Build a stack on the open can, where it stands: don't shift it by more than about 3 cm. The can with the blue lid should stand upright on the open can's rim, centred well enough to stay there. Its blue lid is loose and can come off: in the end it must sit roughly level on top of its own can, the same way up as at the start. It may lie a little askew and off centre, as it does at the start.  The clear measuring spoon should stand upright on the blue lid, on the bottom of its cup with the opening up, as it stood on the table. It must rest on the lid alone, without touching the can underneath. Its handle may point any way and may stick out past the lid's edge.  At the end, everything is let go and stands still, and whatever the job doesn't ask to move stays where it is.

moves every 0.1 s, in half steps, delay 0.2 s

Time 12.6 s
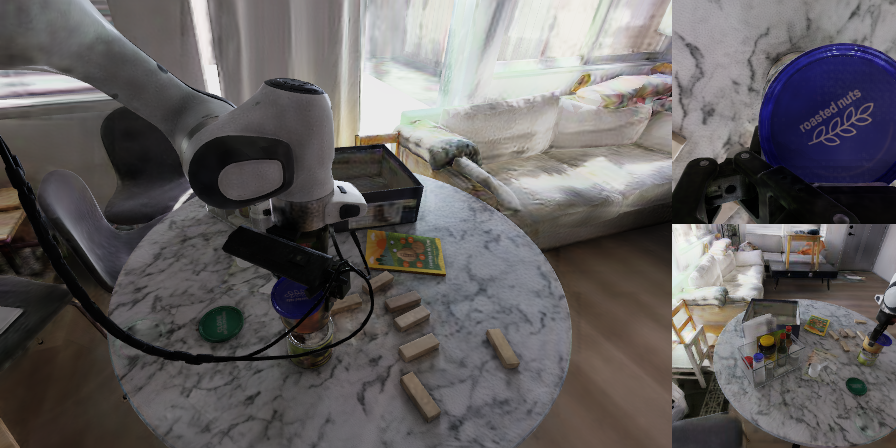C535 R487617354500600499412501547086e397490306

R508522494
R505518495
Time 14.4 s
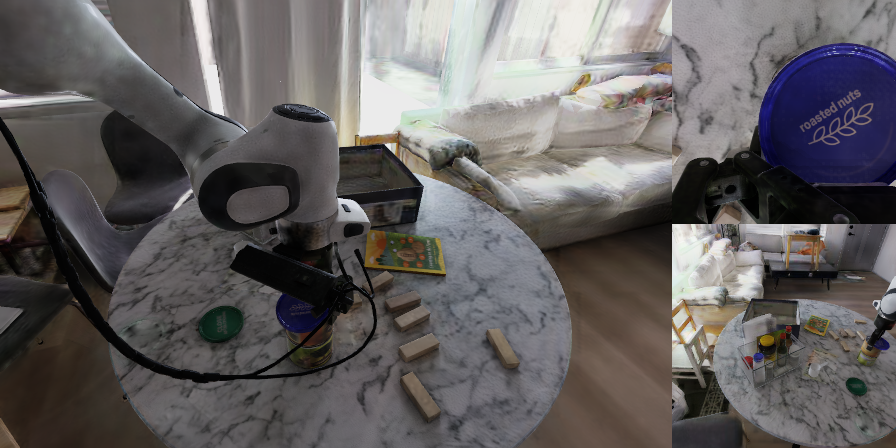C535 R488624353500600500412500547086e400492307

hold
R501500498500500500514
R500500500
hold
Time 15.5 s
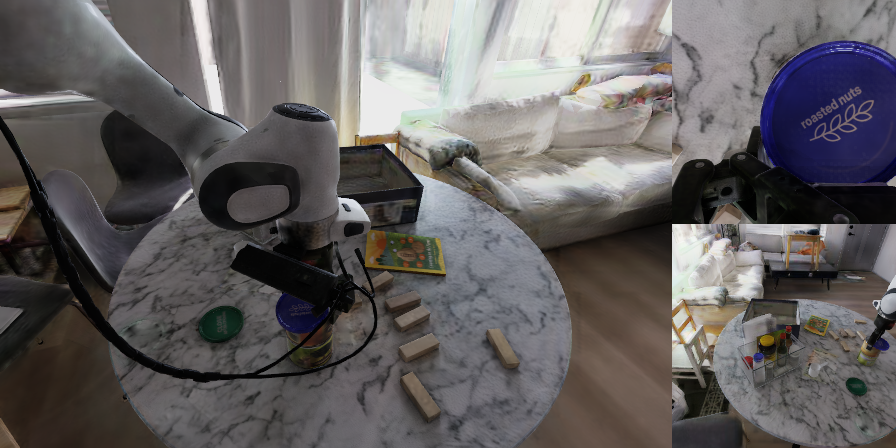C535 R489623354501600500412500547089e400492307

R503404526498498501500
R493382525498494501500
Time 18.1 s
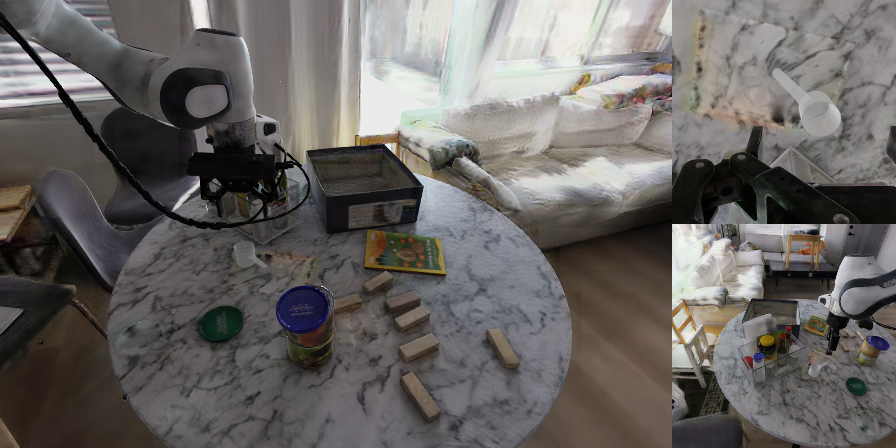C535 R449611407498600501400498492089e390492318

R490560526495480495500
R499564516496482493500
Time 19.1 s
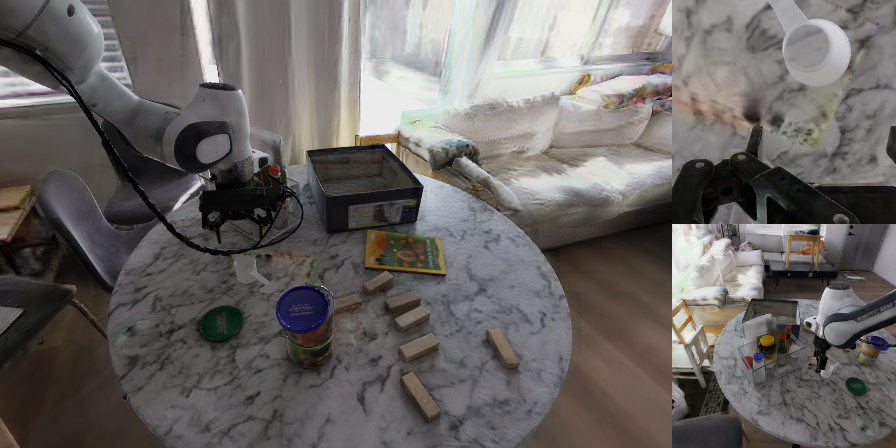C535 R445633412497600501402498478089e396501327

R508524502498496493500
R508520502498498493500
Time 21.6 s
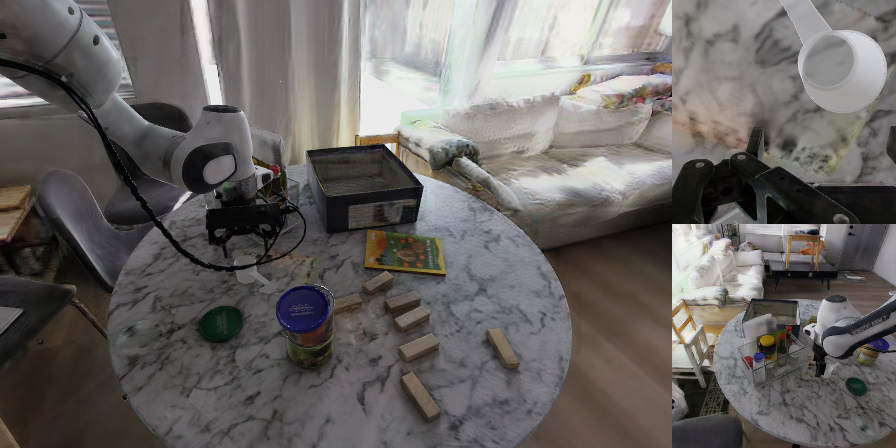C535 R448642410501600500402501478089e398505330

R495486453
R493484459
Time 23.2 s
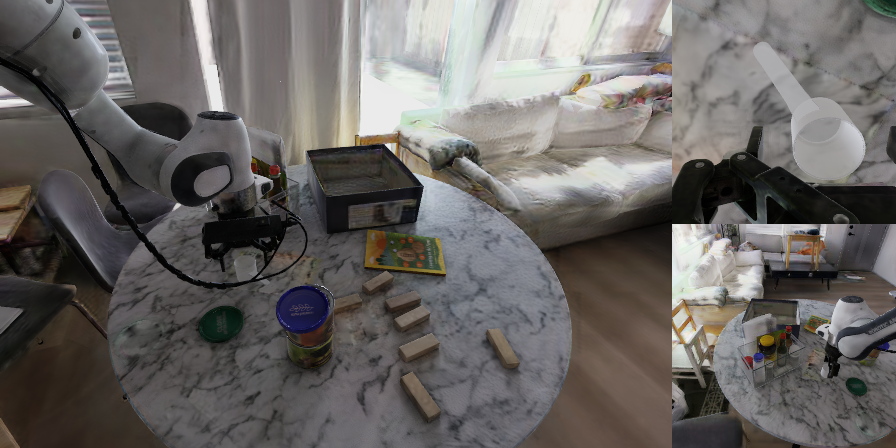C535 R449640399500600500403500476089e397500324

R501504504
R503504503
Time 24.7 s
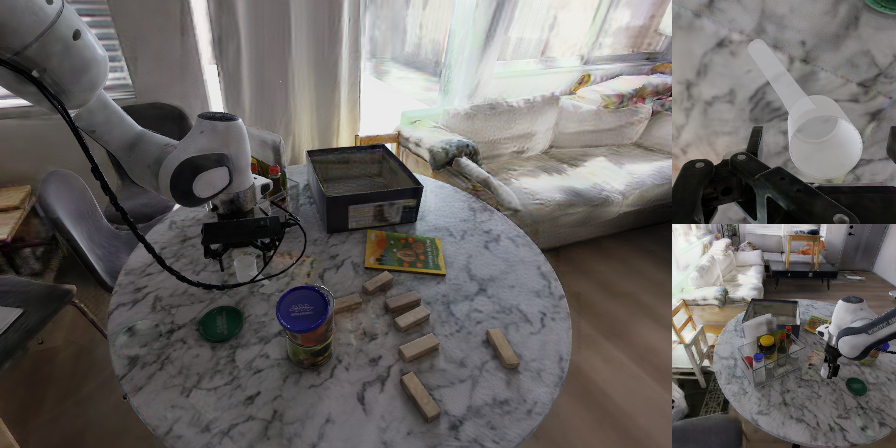C535 R449640399500600500403500477089e398500324

hold
hold
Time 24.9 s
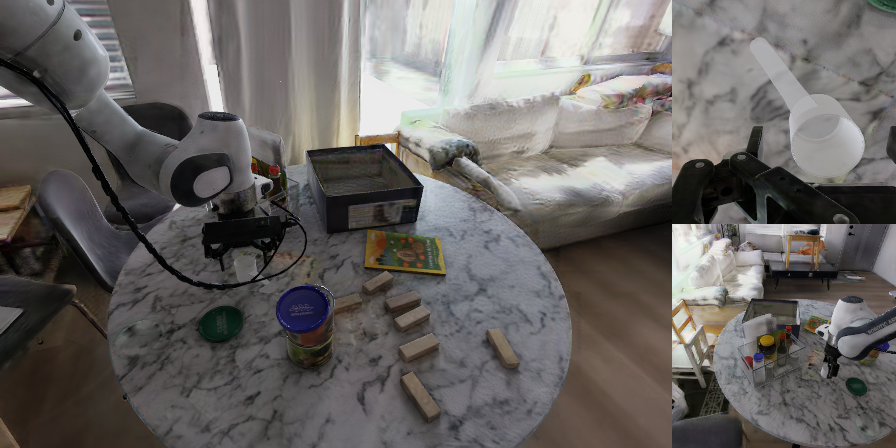C535 R449640400500600501403500477089e398500324

hold
R501498498498500499460
R501498498498500499460
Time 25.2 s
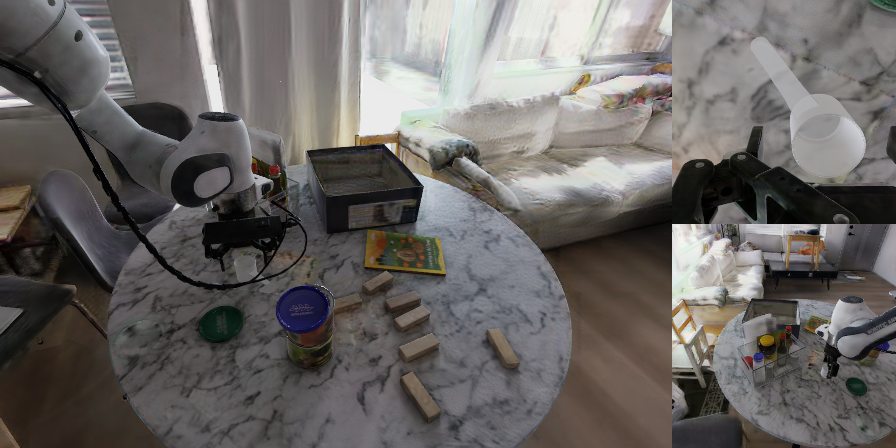C535 R449640400500600500403500477089e398500324

R501498498498500499460
R499500498498500499460
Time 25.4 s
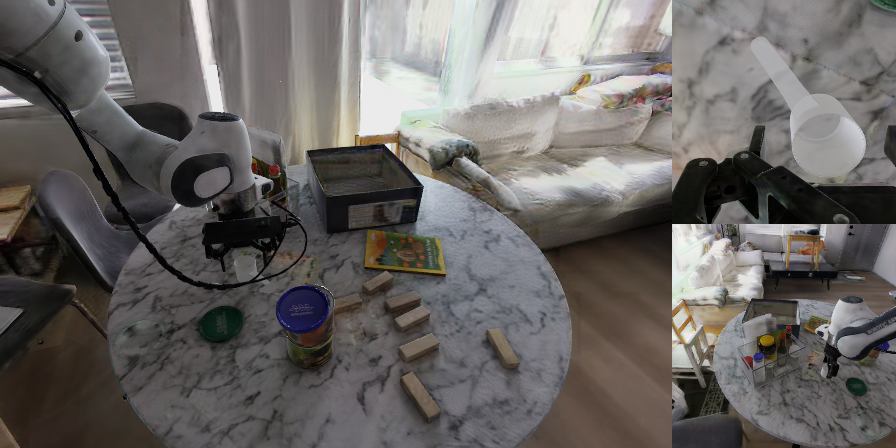C535 R449640400500600501403500477076e398500324

R499500498498500499460
R499500498498500499460
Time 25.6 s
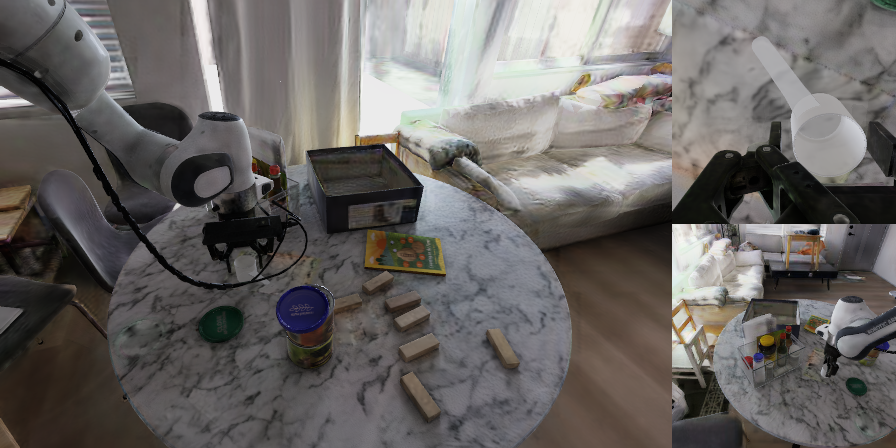C535 R449640400500600501403500477055e398500324

R499500498498500499460
R499500498498500499460
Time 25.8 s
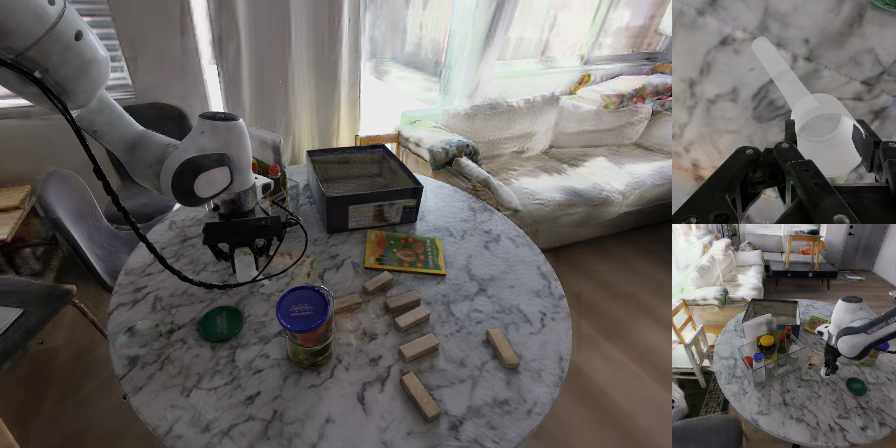C535 R449640400500600501403500477046e398500324

R499500498498500499460
hold
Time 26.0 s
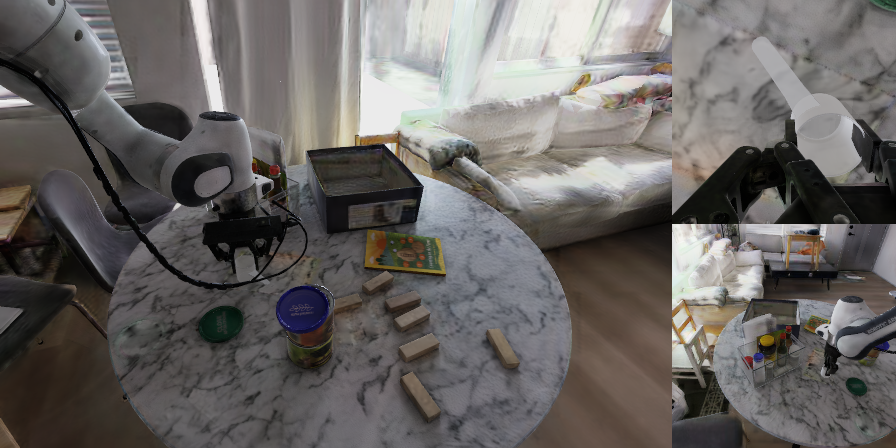C535 R449640400500600500403500477046e398500324

hold
hold
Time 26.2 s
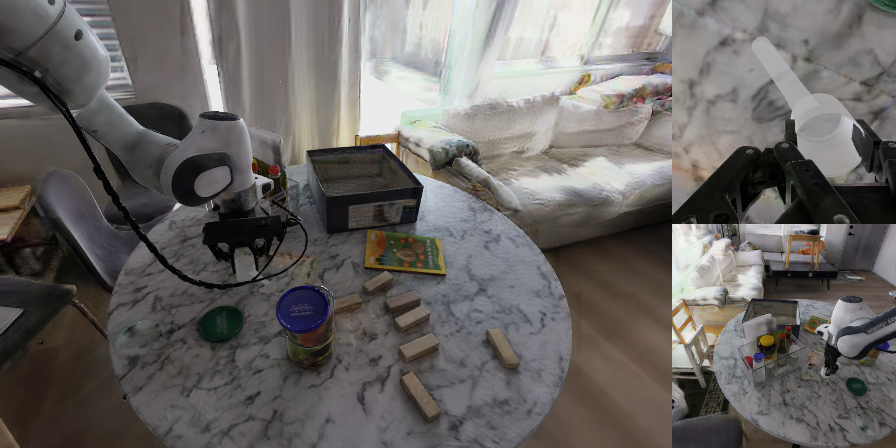C535 R449640399500600500403500477046e398500324

hold
R498480499
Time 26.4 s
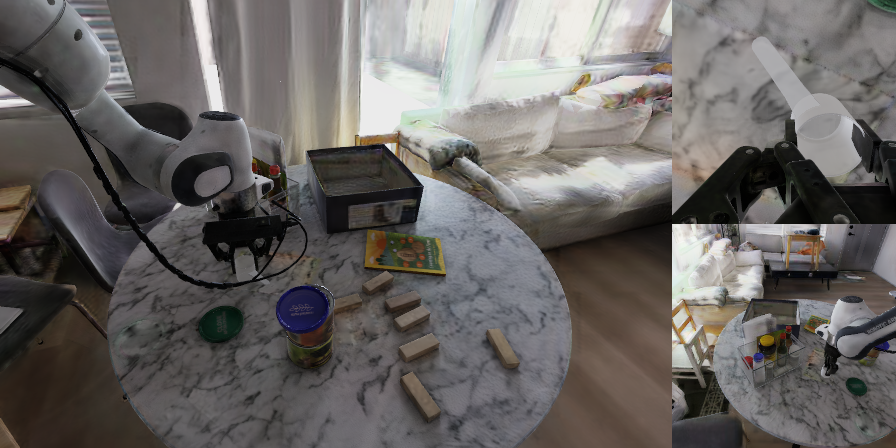C535 R449640399500600500403500477046e398500324

R500462500
R500422500
R500386500
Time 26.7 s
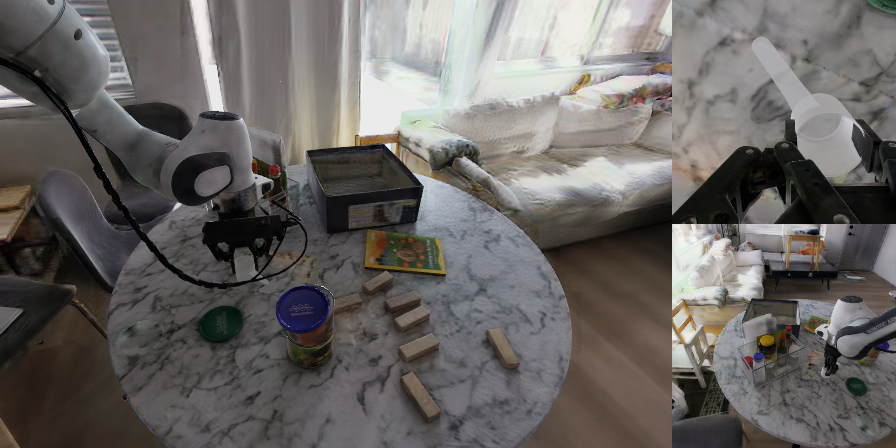C535 R449640399499600499403499477046e397500324

R499356498503500497490
R497342495
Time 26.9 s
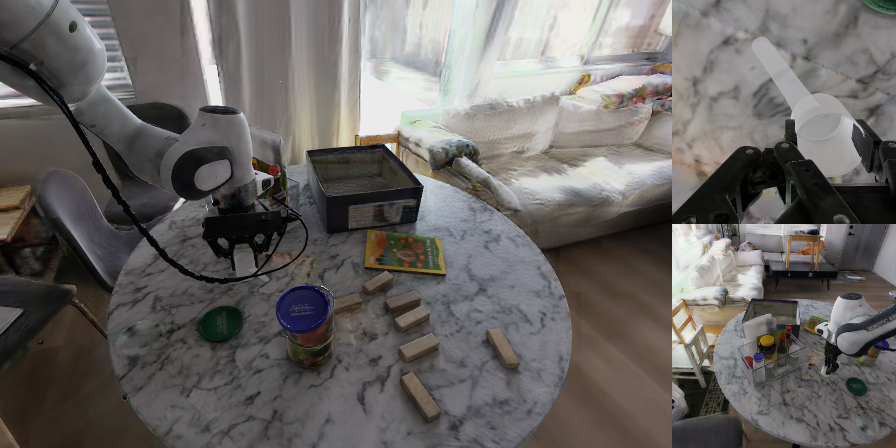C535 R449634400500600499403499477046e396498322

R502344480507500498490
R508350465509500498490
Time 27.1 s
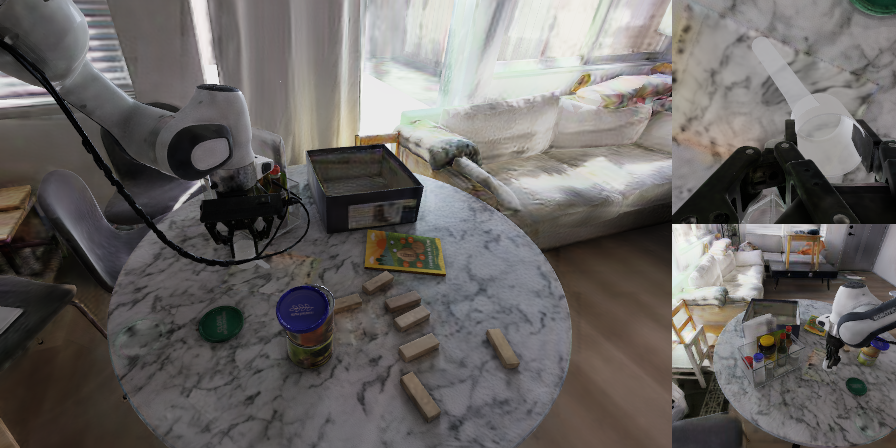C535 R450623400501600499403501477046e392494319

R527376435510500501490
R541398408510500501490
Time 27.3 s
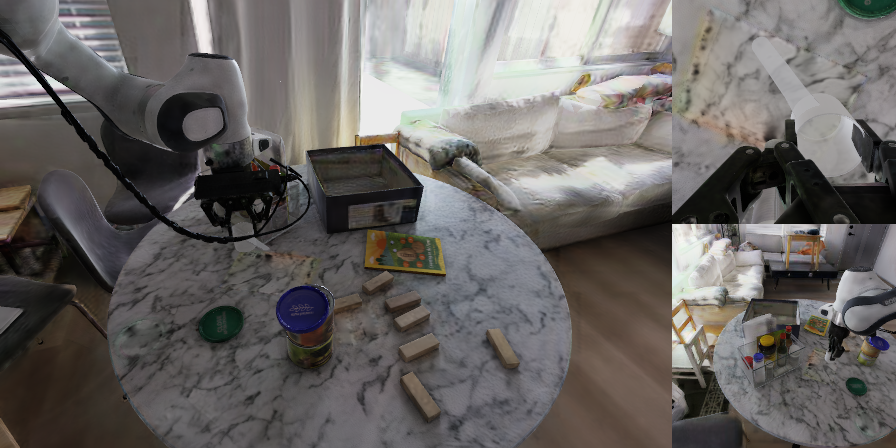C535 R452612399503600500403503477046e389490314

R546436395510500501490
R544464396508498500490
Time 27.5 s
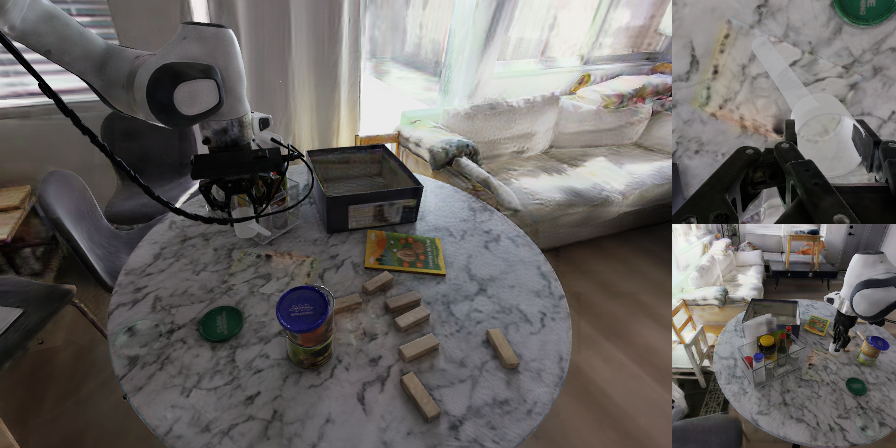C535 R456603395503600501403504477046e386487309

R536482402508498500490
R517492434508498502490
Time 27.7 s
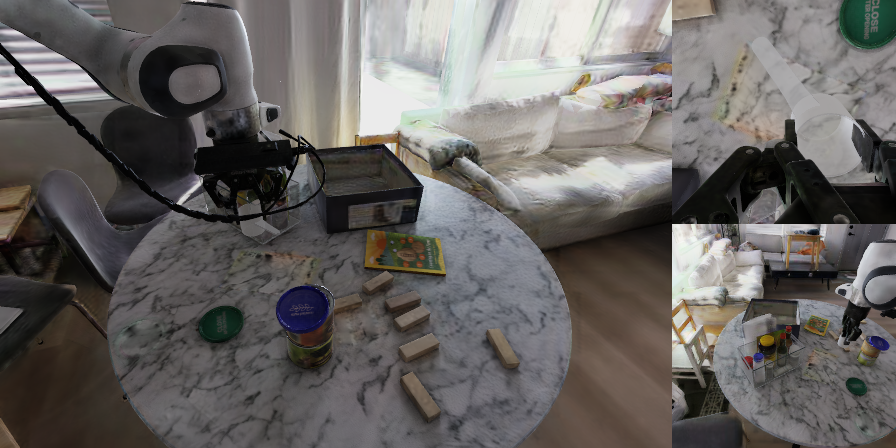C535 R461599387504600502403504478046e385485305

R519496439510498501490
R526496439511498499490
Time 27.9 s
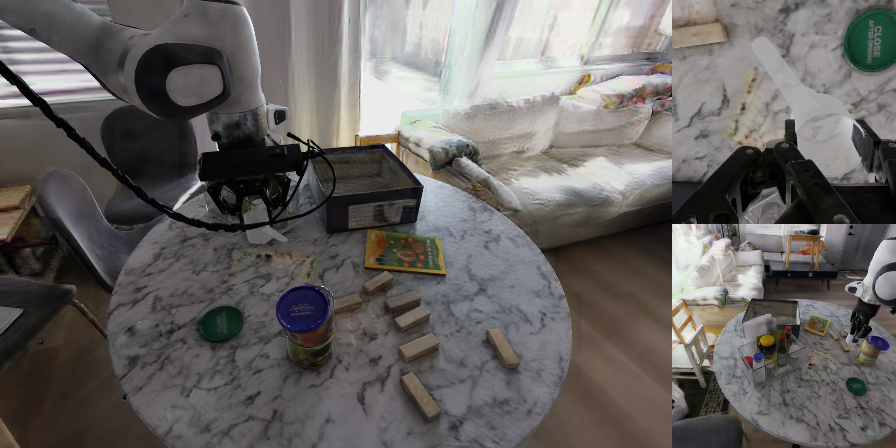C535 R464598380504600502403504478046e384484303

R537496427511498497490
R529496442511498497490
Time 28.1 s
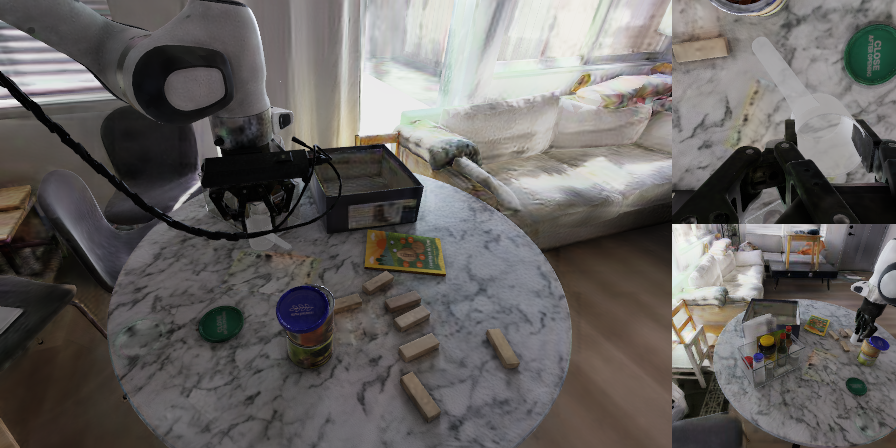C535 R466598376503600503403504478046e384483301

R530496438511498497490
R531496436511498497490
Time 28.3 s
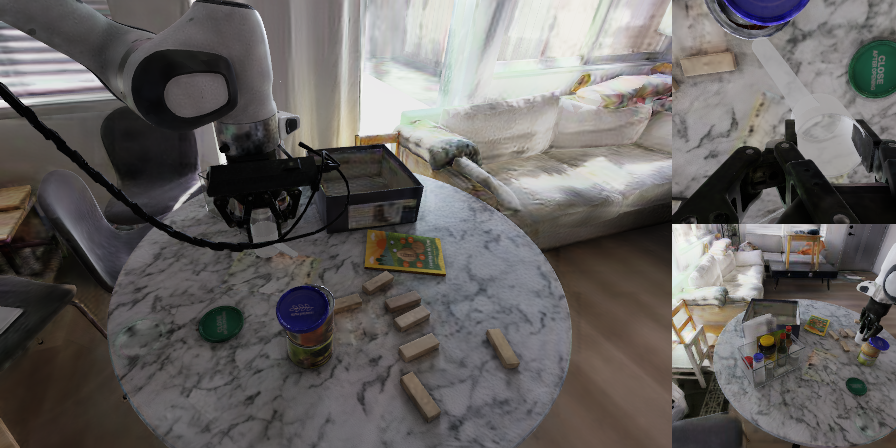C535 R470599371504600503403504478046e384483300

R537496427511498497490
R528494444511498497490
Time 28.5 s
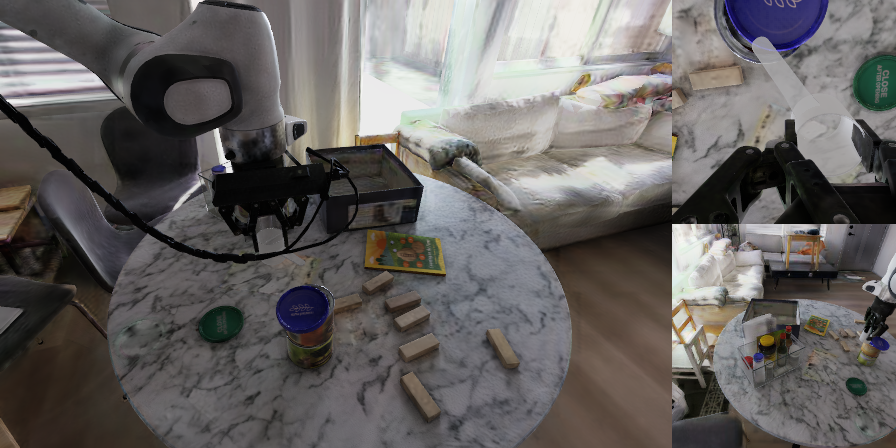C535 R473599367504600504403505477046e384482299

R531494440511498497490
R533496441512498495490
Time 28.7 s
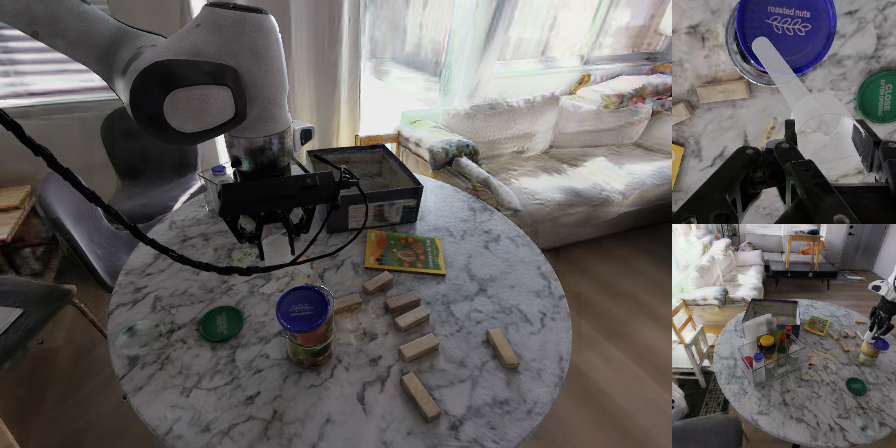C535 R476599361504600505403505478046e384482298

R534496439512498495490
R527498447512500495490
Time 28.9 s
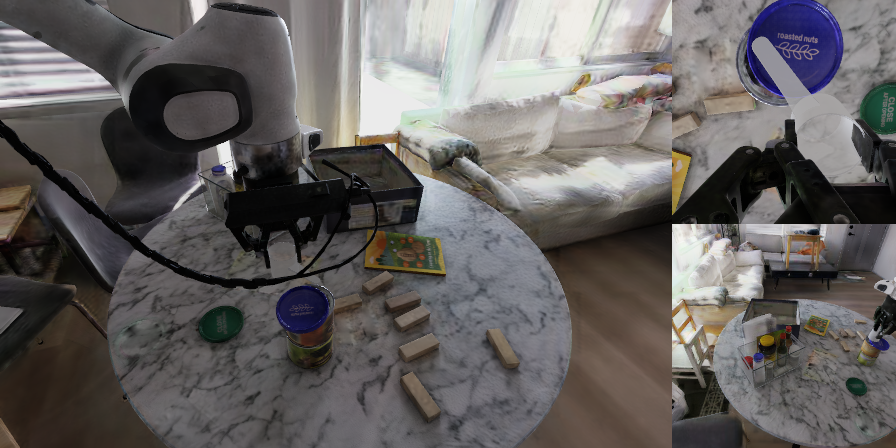C535 R479598357504600506403505477046e385482297

R520510458509500496490
R513518470509498496490
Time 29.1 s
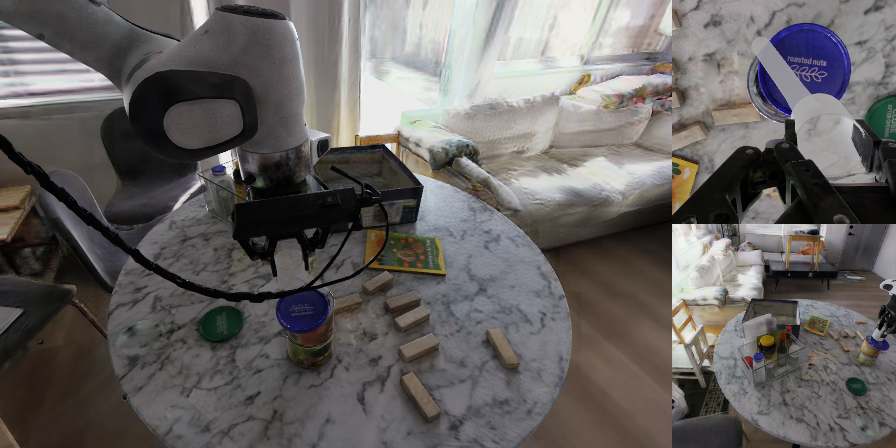C535 R482599352504600507403506478046e385482296

R508524479509498496490
R508526486507498496490
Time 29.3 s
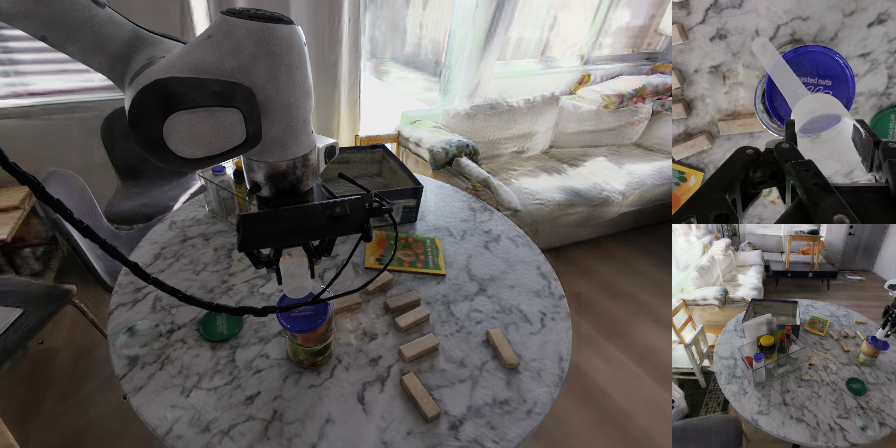C535 R484599349504600507403506478046e386482295

R507528490507500496490
R505526495507500498490
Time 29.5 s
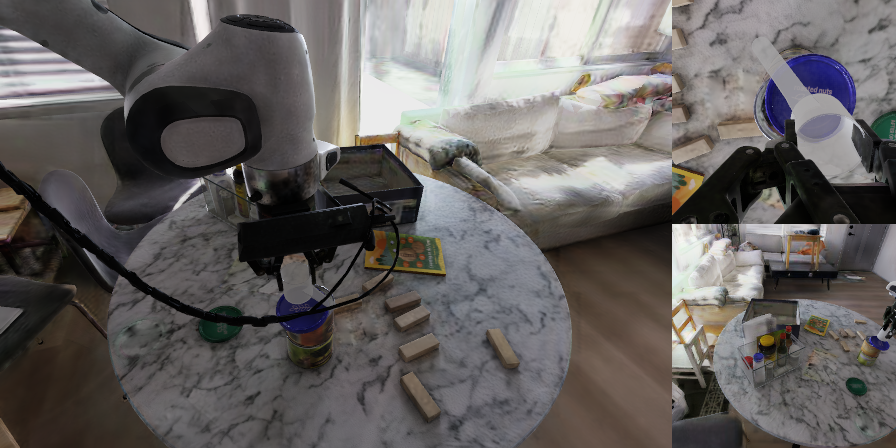C535 R484601348505600508403506477046e386482295

R504524499507500498490
R504522499507498498490
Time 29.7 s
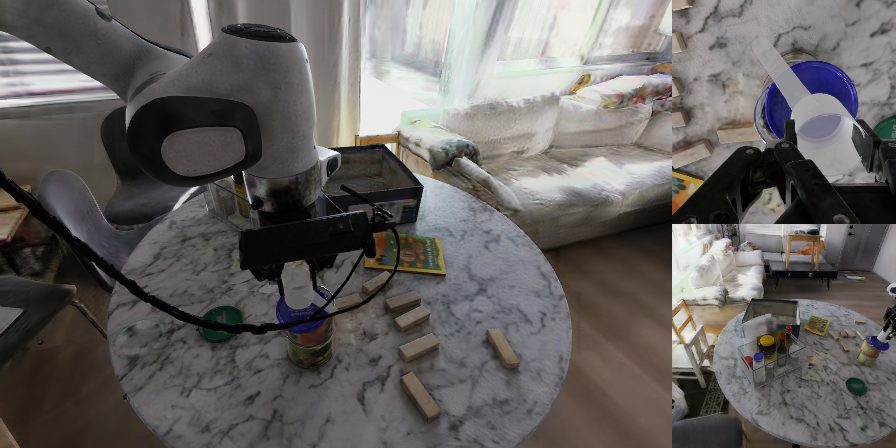C535 R484603347505600508403506478046e387483296

R504518499507498496490
R504518499507500496490
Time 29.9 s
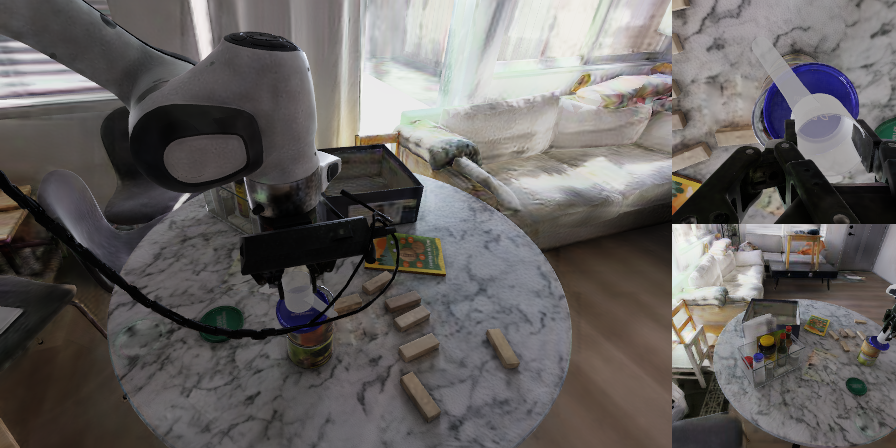C535 R484604347504600508403506477046e387483296

R504516499507500496490
R504512499507500496490
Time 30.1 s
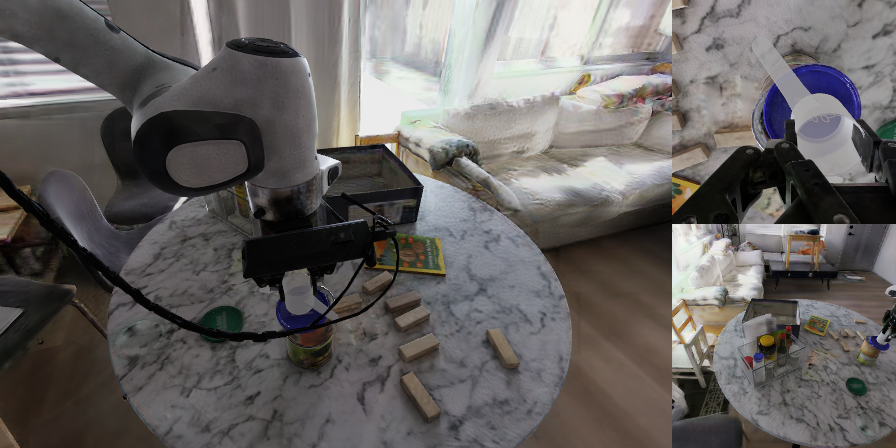C535 R484605347504600508403506477046e388483296

R502510501507500498490
R502506501507500498490
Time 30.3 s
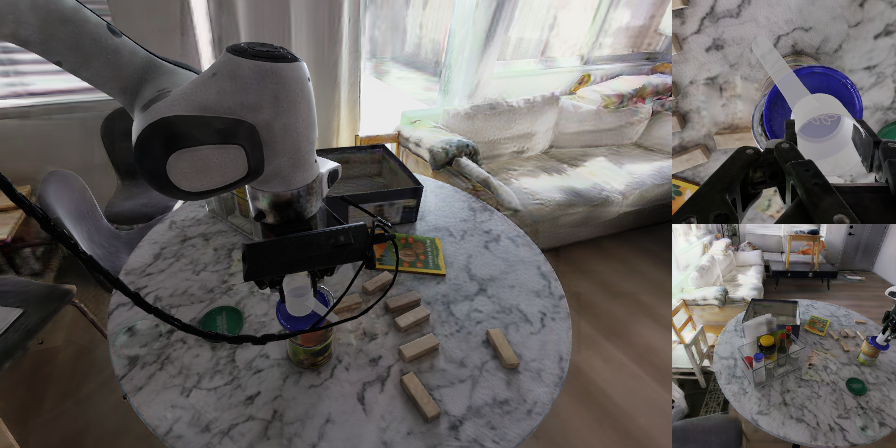C535 R484606347505600508403506477046e388483296

R502504501507500498490
R502504499507500496490
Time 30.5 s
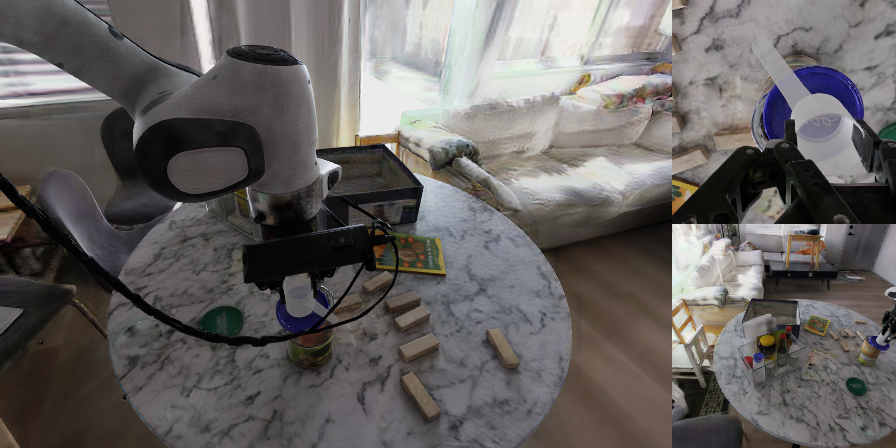C535 R484606347504600508403506477046e388483297

R502504499507500496490
R502504499
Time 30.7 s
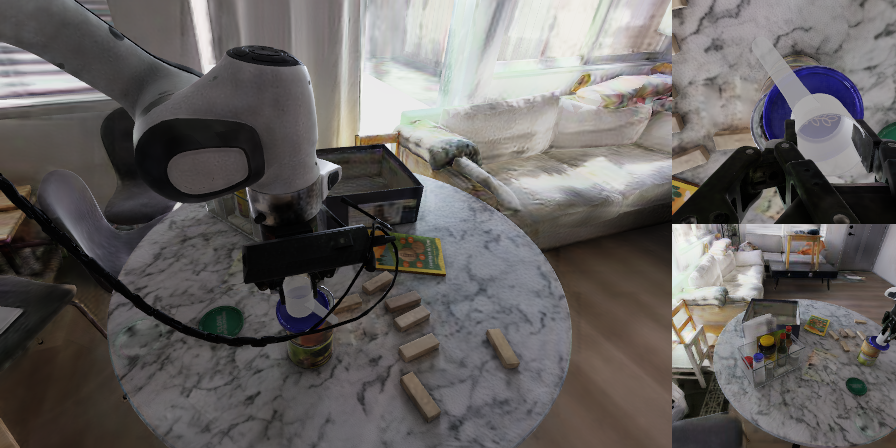C535 R485606347505600509403506477046e388483297

hold
hold
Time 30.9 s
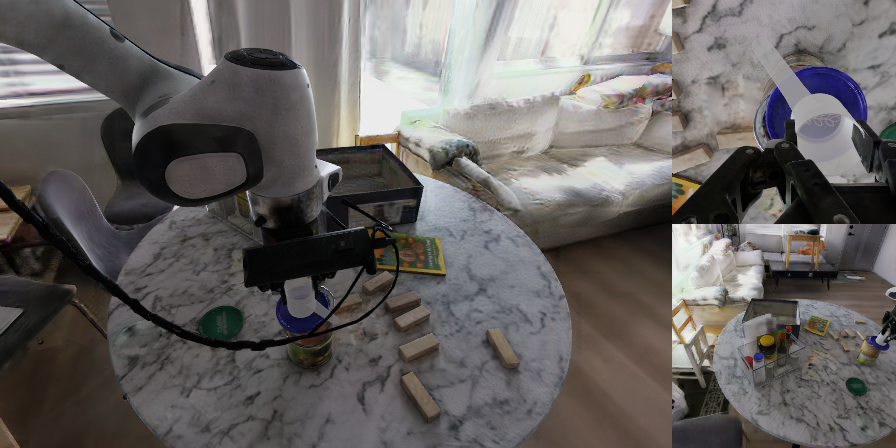C535 R485607347506599510403508478046e389483296

R497496503
R498496501
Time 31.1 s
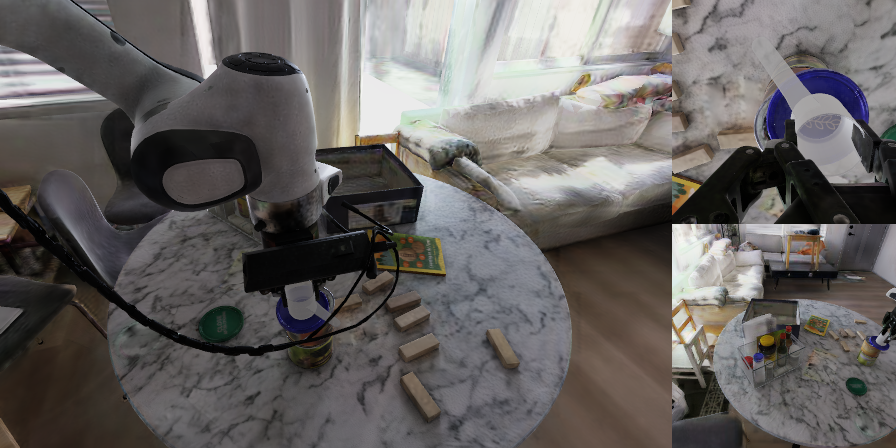C535 R485607347506599511403508478046e389483296

R498496499
R496496499
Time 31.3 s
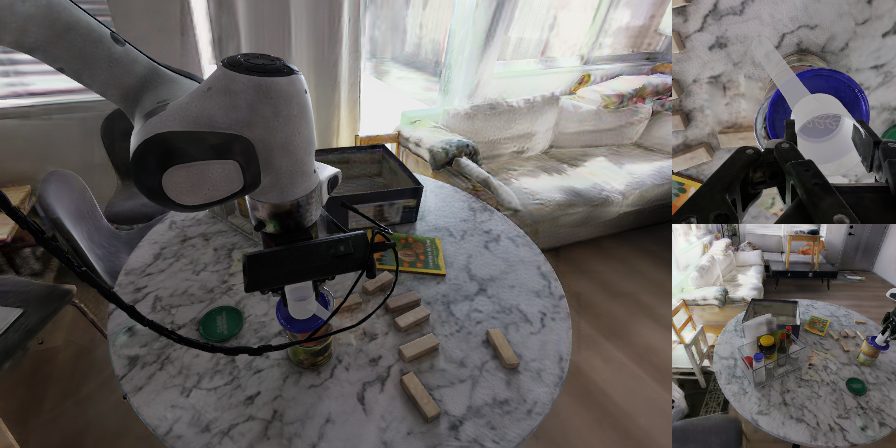C535 R485607347506599511403508478046e389483296

R497496497
R498496499
hold
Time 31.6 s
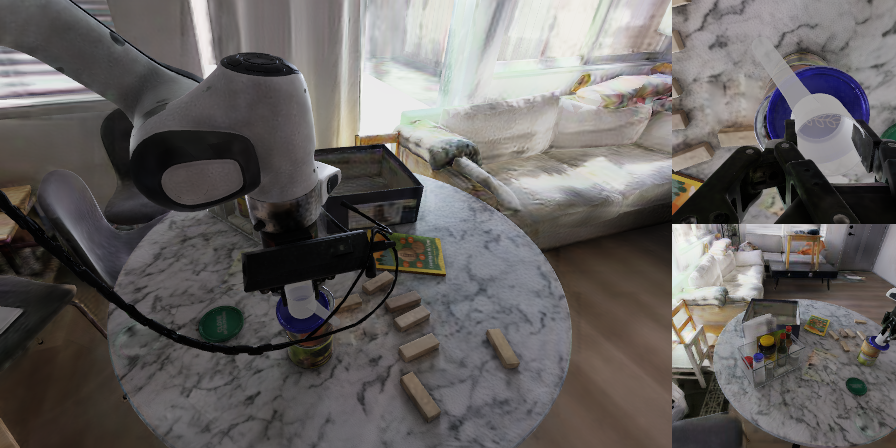C535 R485607347506599511403509478046e388483296

hold
hold
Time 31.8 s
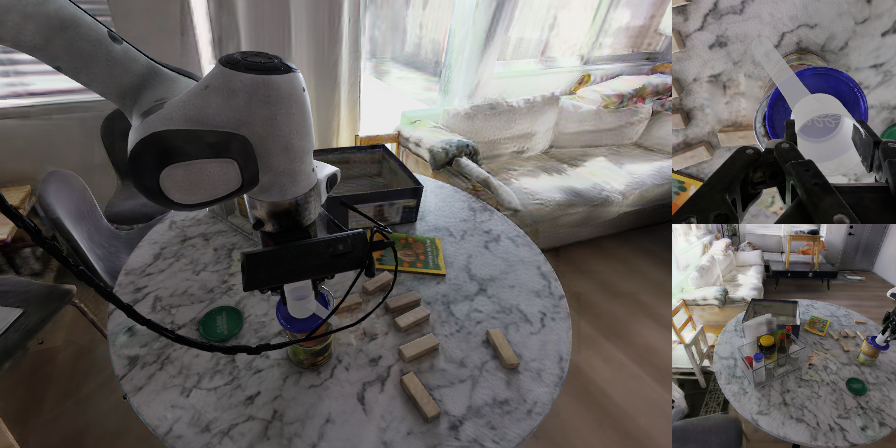C535 R485607347506599511403509478046e388483296

hold
hold
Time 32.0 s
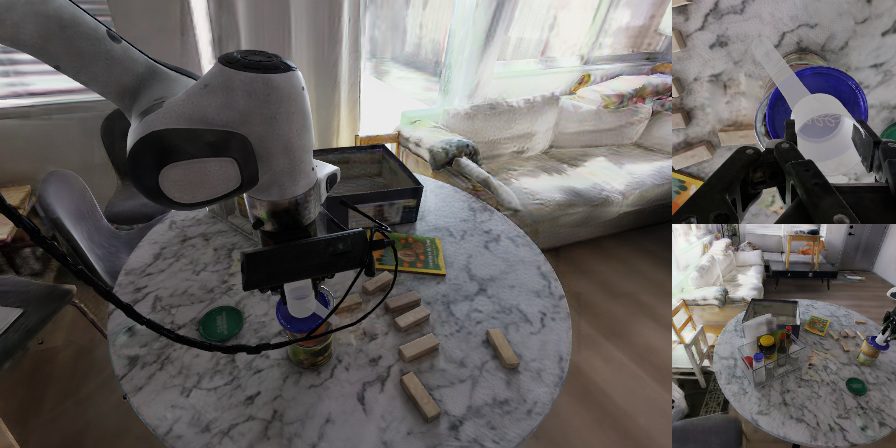C535 R485607347506599511403509478046e388483296

R500500500498500501540
R500500500498500501540
R500500500498500501540
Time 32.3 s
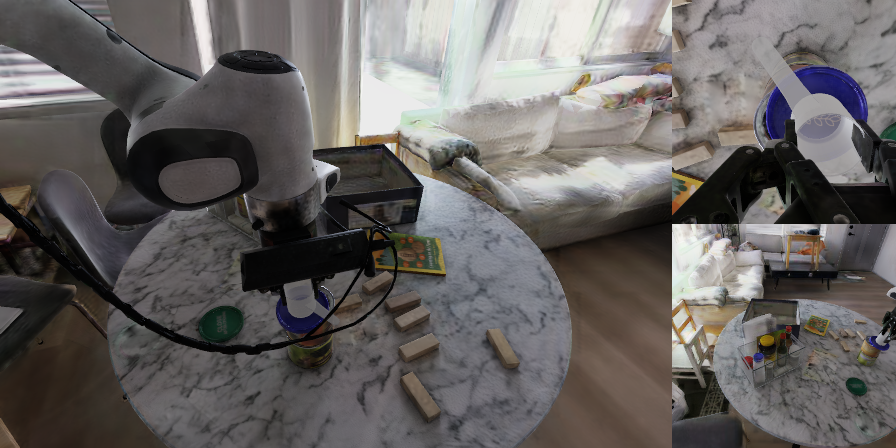C535 R485607347506599511403509478046e388483296

R500500500498500501540
R499480498498500501533
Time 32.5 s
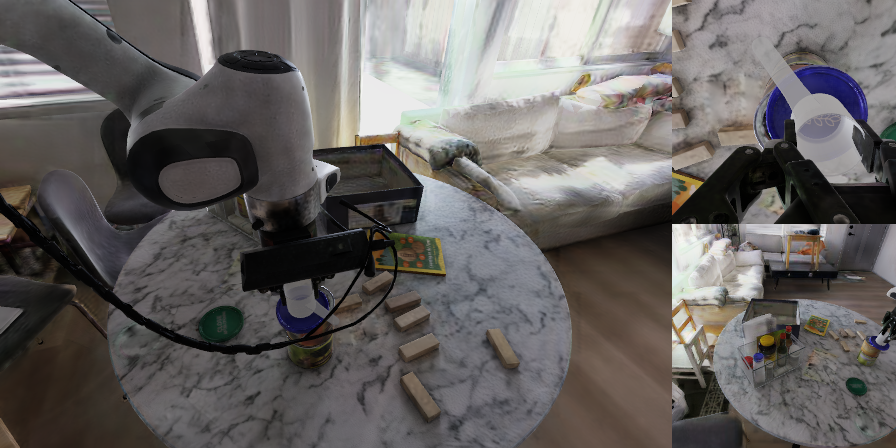C535 R485607347506599511403509478056e388483296

R497462495498500501523
R498426491498500499513
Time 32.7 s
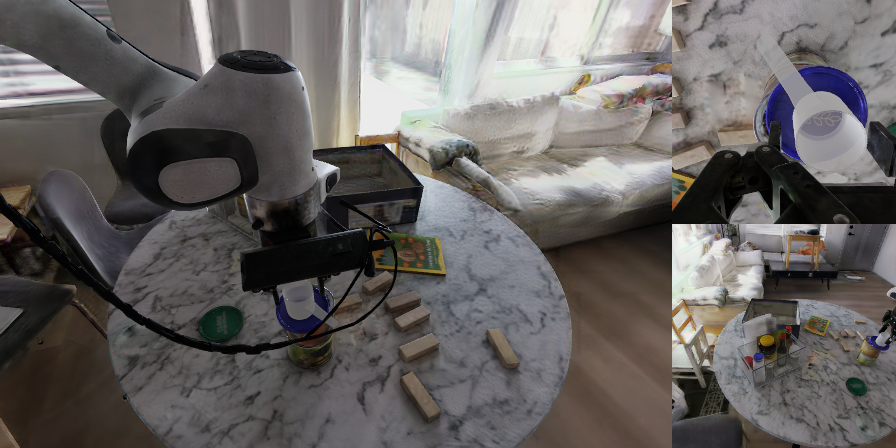C535 R485607347506599511403508477075e388483296

R497394487
R500394485
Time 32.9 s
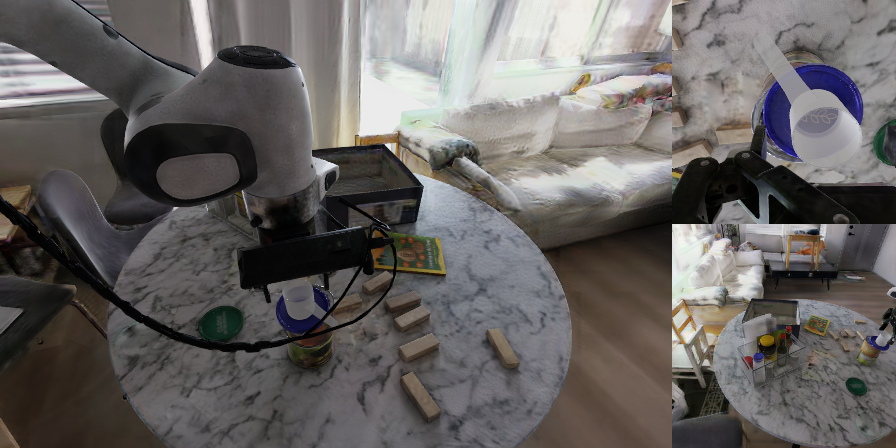C535 R484603347505599512403508477089e386482295

R501406484
R502442484
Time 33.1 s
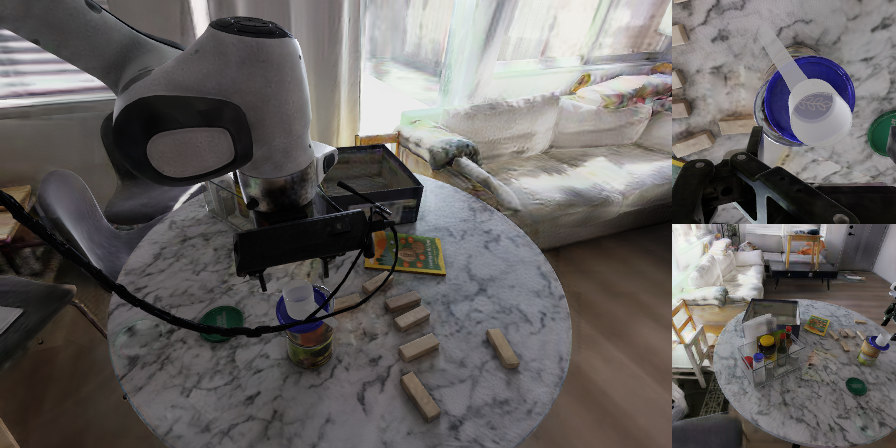C535 R483595347506599512403508476089e382481292

R506474487
R507494490
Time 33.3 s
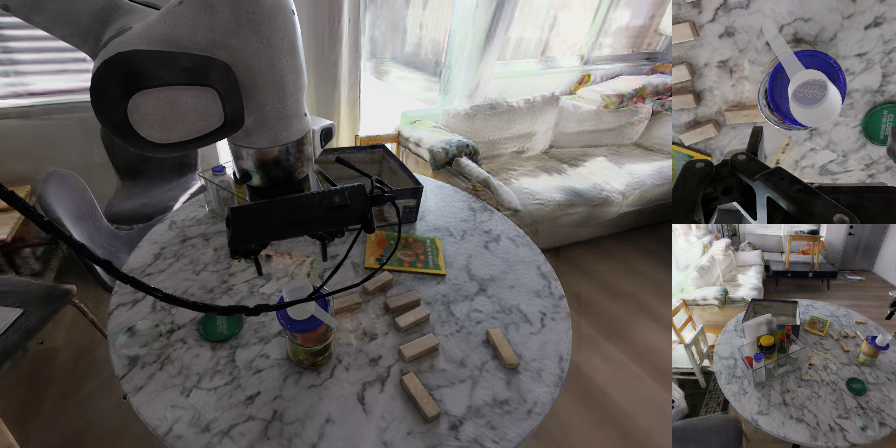C535 R483589346506599513403509476089e379480290

R508502492
R510504493
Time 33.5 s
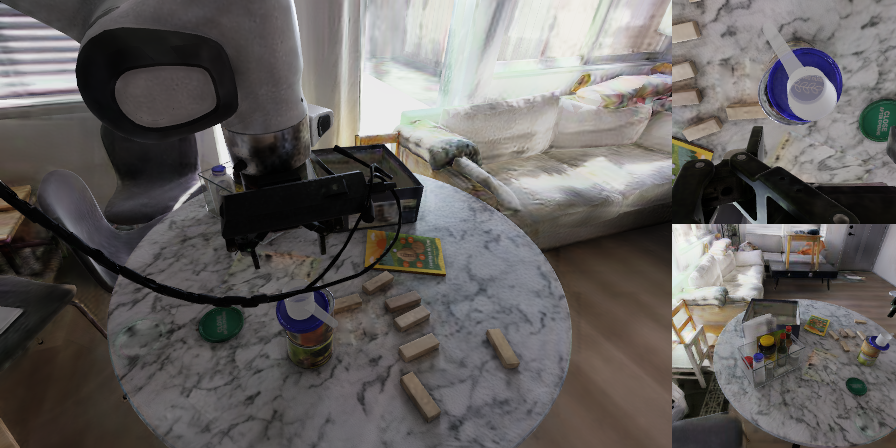C535 R482588346506599513403509476089e378479290

R510504493
R510502494
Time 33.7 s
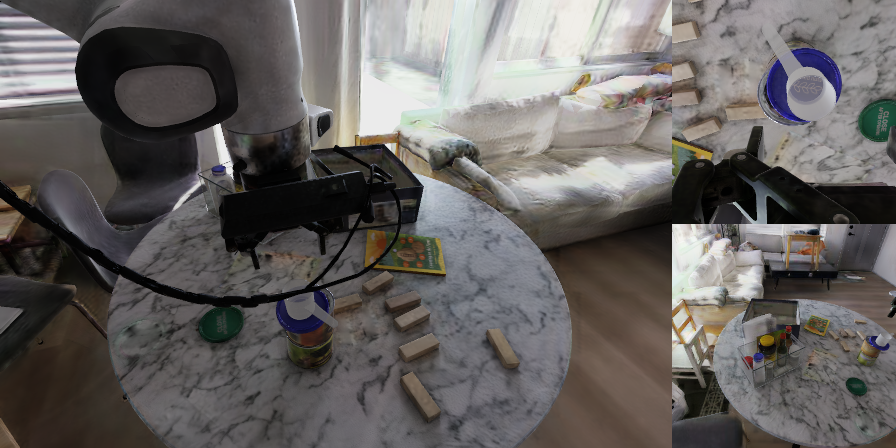C535 R482588346506599512403509476089e378479290

R509502498
R508502502
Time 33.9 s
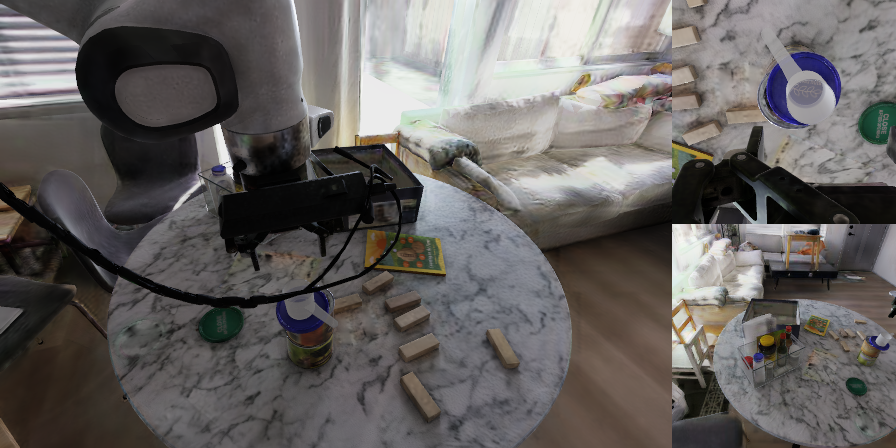C535 R483588345506599511403509477089e378479290

R505500504
R503500503
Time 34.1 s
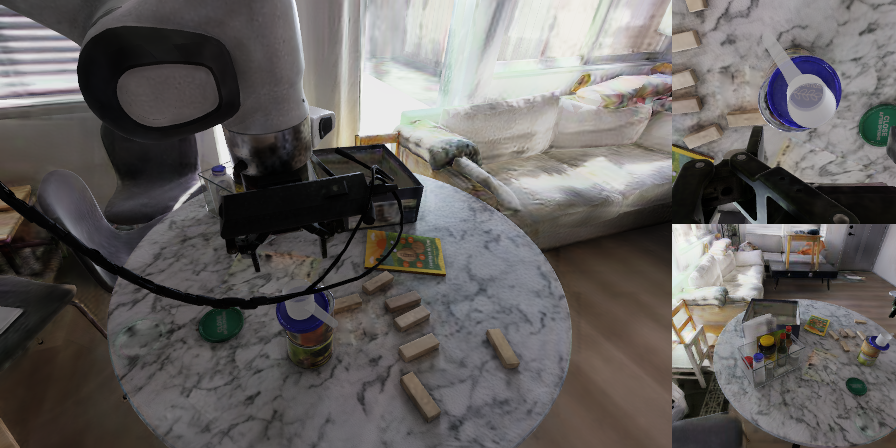C535 R483588345506599511403509477089e379479290

hold
hold
